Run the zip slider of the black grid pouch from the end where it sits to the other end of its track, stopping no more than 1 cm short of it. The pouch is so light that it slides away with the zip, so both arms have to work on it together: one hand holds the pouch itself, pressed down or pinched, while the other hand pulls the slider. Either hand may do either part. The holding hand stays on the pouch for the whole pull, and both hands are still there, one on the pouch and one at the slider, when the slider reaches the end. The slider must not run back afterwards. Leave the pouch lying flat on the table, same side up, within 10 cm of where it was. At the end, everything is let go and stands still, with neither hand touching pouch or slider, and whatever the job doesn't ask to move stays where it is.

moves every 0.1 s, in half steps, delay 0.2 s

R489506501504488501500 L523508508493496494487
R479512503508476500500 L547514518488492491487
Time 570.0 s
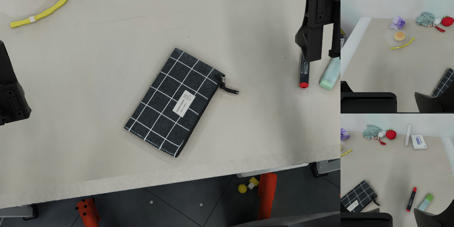C570 R558614325483565574597499524074 L436614299481566573597501524075

R469524498506470500500 L567526528485490488486
R468546490501468498500 L571542529481486487489
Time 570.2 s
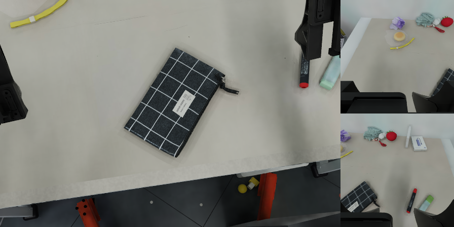C570 R557612327481562576597499526074 L438613299482566573597500524061

R464558488497468497500 L568548526479482486500
R474550487495476497500 L541536517486482492505
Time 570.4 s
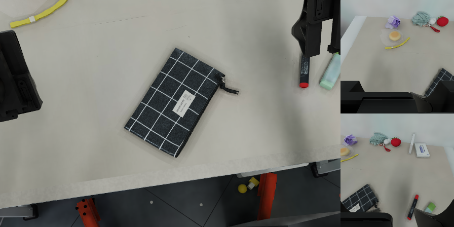C570 R555611328475558577595498532074 L445614302485568571597498523049

R472548487495476497500 L541532519487482493487
R466552489499474498500 L550534521486482492487
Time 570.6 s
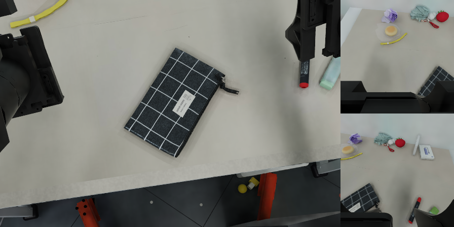C570 R553613328471557577593497537074 L451617304486572568597496525050

R462558488499470498500 L563542527484484492500
R461564484497468495500 L567552528482484491490
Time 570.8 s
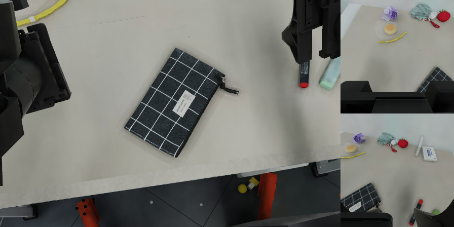C570 R552614329468556576591496541074 L455617305485574566596494528037

R460564486497466495500 L566552525480482491487
R462564486497468495500 L562548524482482491500
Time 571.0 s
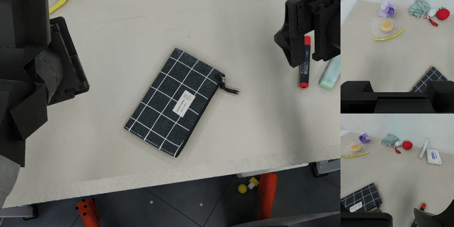C570 R549616329463554575588495547074 L461620308486576563595493530032

R462570486497468495500 L564550525484482490490
R460578486495466495500 L564552525484482490487
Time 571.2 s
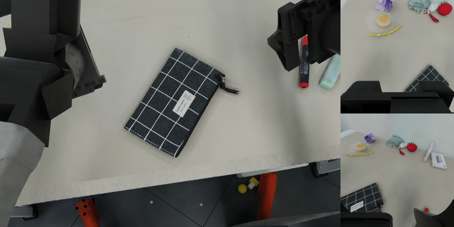C570 R546618329458552574585493553074 L467623310486579559594492532024

R465580485493468496500 L558552521484484492500
R465584483493466494500 L560556522482484491489
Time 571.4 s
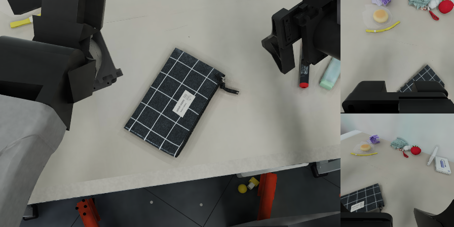C570 R544619330453550573581491558074 L473625312487582556593490535012

R463584484495466495500 L562560522480484491486
R467580483493468494500 L555556520484486492500
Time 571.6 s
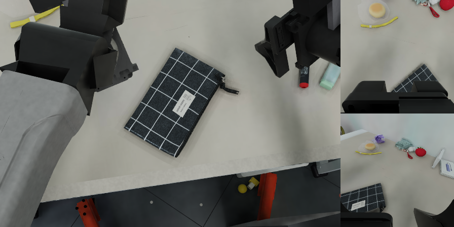C570 R542622330448549570577490564074 L478628314488584553592489538007

R466586481493466494500 L558562517482486491500
R466588481495464495500 L560564516480486489500
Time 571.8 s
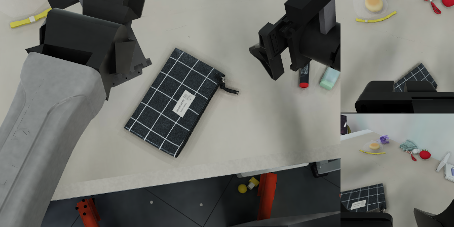C570 R539625330443547568572488569074 L483631317489586550590488541000

R471582478495468497500 L556558515482488489500
R471586476493468496500 L557566511480488489500
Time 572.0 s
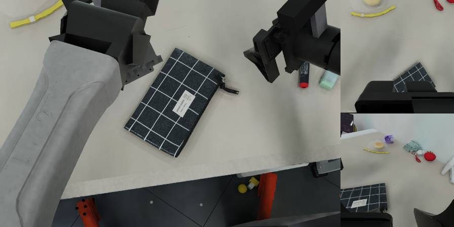C570 R537628331439546564567486573074 L487634319489588547589488544000

R473582478495468497500 L556564508480490489500
R474582479495470495500 L553564510480490489500
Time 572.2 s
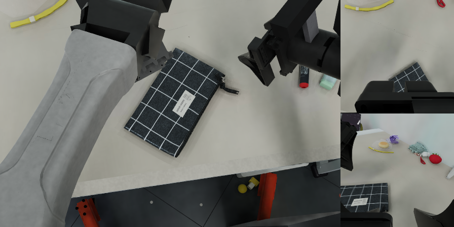C570 R535631331435545561561485577074 L491638320490589544587487547000

R484574475493478496500 L539554500482494491500
R488566474493480496500 L532550498484494492500
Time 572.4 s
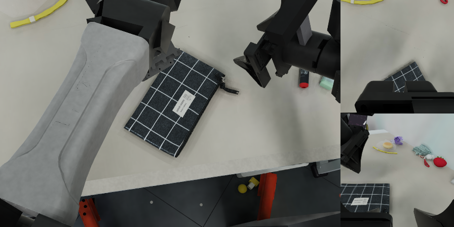C570 R533634331431544557556483581074 L495641322491591541586486550000

R488562476493482496500 L530544497485494494500
R489564479493482496500 L530546497485496494500
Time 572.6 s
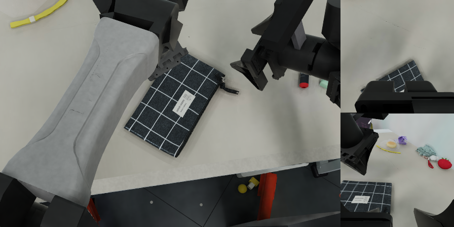C570 R532636331428544554552482584074 L498643323493592539584485551000

R491566477491484496500 L528548495485496496500
R494562476490486497500 L525546492485498496500
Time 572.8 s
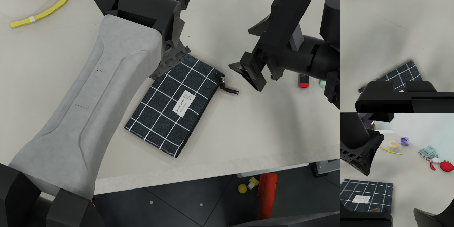C570 R531637331426543552549480585074 L499644324493592538583484553000

R496560476490488497500 L520544493486498496500
R496558476490488497500 L520542493486498496500
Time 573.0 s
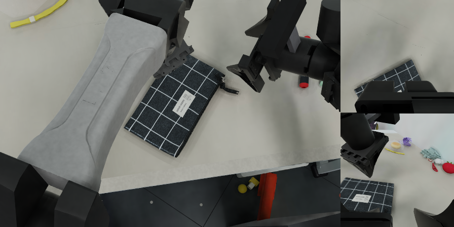C570 R530639331425543550546480586074 L501646325494593537583484554000

R496558476489488495500 L520542493486498496500
R496558476489490495500 L519540492486498496500
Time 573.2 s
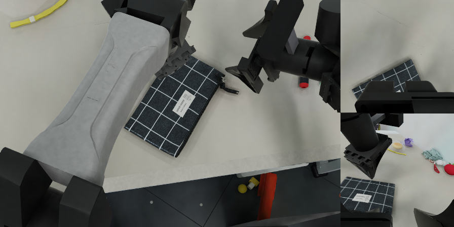C570 R530640330423542549544479587074 L502647325495593536582484555000

R497552479488492497500 L515538489486498498500
R499548479488494497500 L512534487487500501500
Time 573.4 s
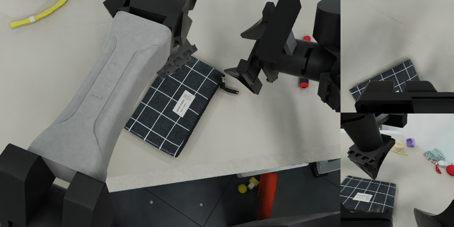C570 R529641330423542547542479588074 L503648326495594535582483555000

R501546480488496497500 L509532488489500501500
R501544480490496497500 L507530487489500501500
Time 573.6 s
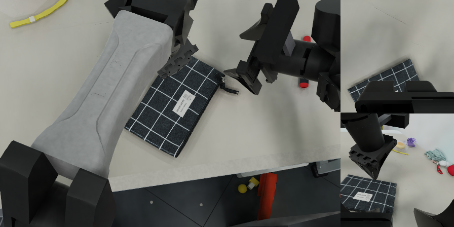C570 R529642330422543546541479589074 L503649326496594534581483556000

R501544480490498497500 L507530487489500501500
R502544478488498497500 L505530487489500501500
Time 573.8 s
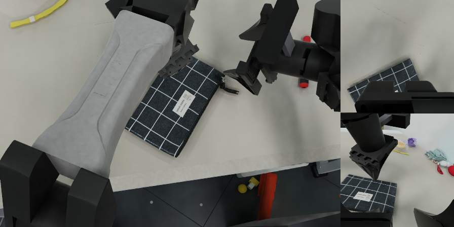C570 R529642330422543546541478589074 L504649326496594534581483556000

R503540480488498497500 L505528489492500500500
R503522488492498498500 L504518493
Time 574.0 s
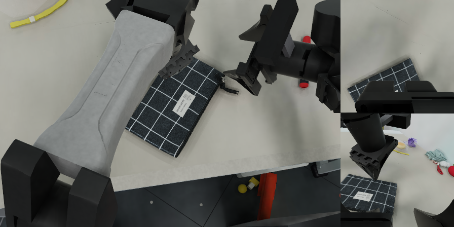C570 R529643330422543545540479589074 L504650325496594533581484556000

R500510494 L502510494
R499506496 L500510494
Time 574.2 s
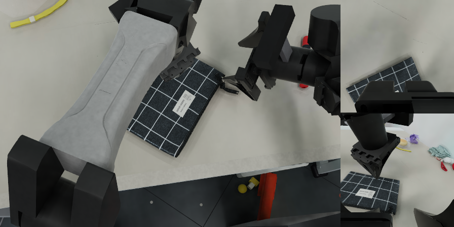C570 R529646328422545544540481590074 L504651325496595531581485556000

R501504498 L499510496
L497510495
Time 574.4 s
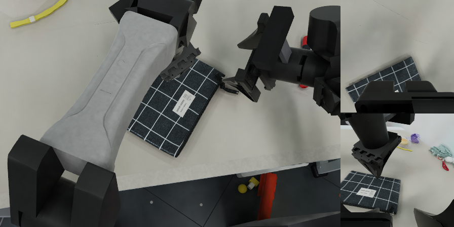C570 R529647328422545543539482590074 L505651325496595531581485557000

L497508495
L497506497
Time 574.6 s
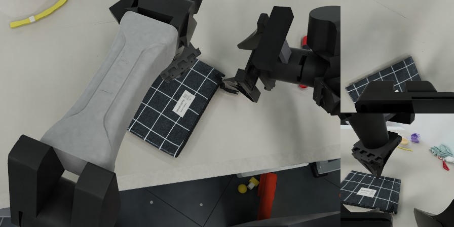C570 R529647328422545543539482590074 L505651324496595531581485557000

hold
hold
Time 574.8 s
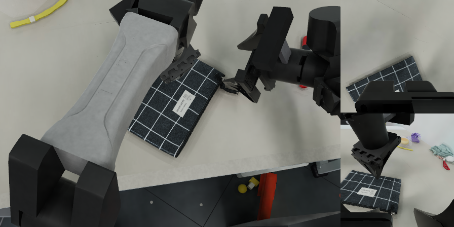C570 R529647328422546543539482590074 L505652324496595530581486557000

hold
R501524498494500498461 L503520497495502503500
R502550494486500496461 L506538493490502506500
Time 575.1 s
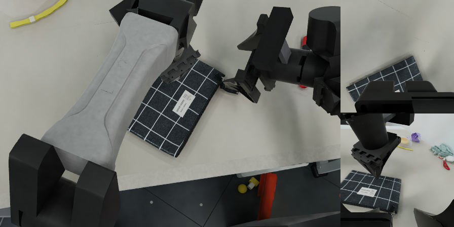C570 R529647328422546543539482590074 L505652324496595530581486557000

R504570491481500495476 L507554489486500507500
R505570489481500495500 L507552489486500507500
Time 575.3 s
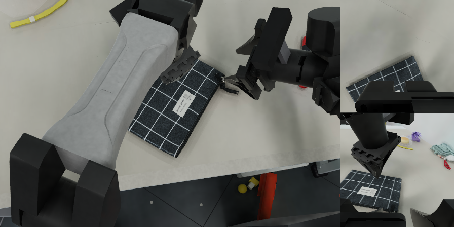C570 R529649327422547542539484591049 L505654323495596529581487557000

R504548493488500497507 L503528495491500504500
R502536494490500497500 L502514501
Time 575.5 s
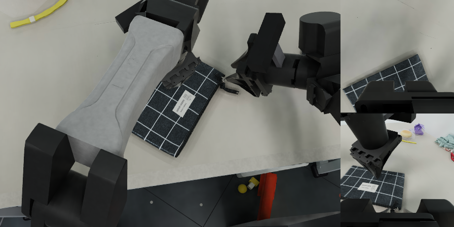C570 R530656326423551538539490592033 L505660322493597524582492557000

R501530496492500498500 L501508504498500499500
R501530498492500498500 L501512502498500501500
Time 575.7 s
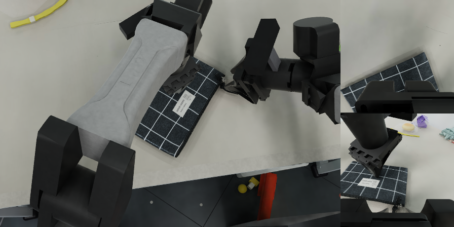C570 R530660325424554535538494592035 L505664321492598520582495557000

R500520500 L501512502
R500514500498500499500 L499518502498500501500
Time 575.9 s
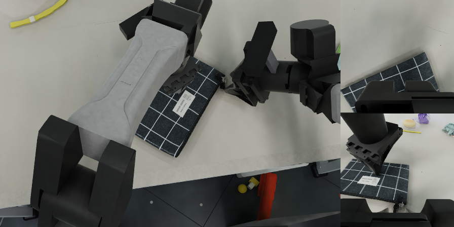C570 R530663324424556534538496592035 L505664321492598520582495557000

R499512502498500499500 L499520502495500503500
R500514500 L500524500495500503500
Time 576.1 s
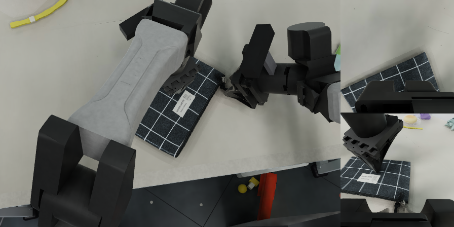C570 R530665324424557532538498592035 L505664321492598520582495557000

R500514500498500499500 L500528500495500503500
R499508502 L498528499495500503500
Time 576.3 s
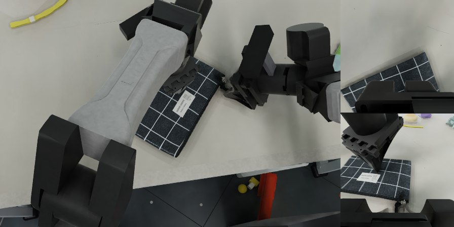C570 R530667323425558532538499592035 L505664321492598520582496557000

R499508502500500500500 L498532499493500504500
R499510502500500500500 L499534498493500504500
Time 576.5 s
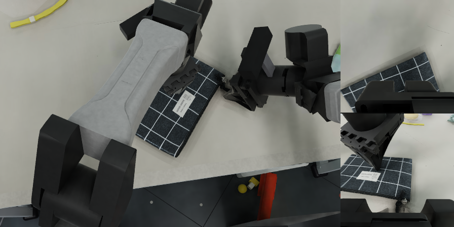C570 R530668323425558531538501592035 L505664321492598519582496557000

R499508504 L499532498493500504500
R499504504 L499528498493500502500
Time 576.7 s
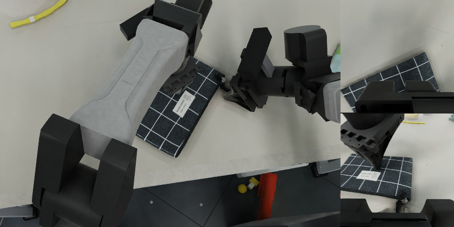C570 R530669323425559530538501592035 L505665321491598519582496557000

R501504502 L499528498493500502500
R501504502 L499528498495500503500
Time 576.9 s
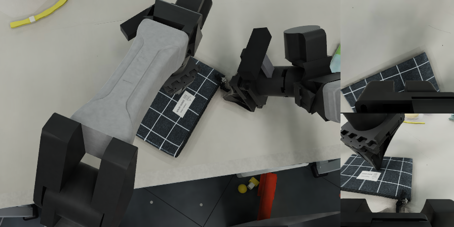C570 R530669323425559530538501592035 L505665321491598519582496557000

R499504502 L499528498495500503500
R499504502 L497528497495500503500
R499504502 L497528497493500502500
R502504501 L497528497493500502500
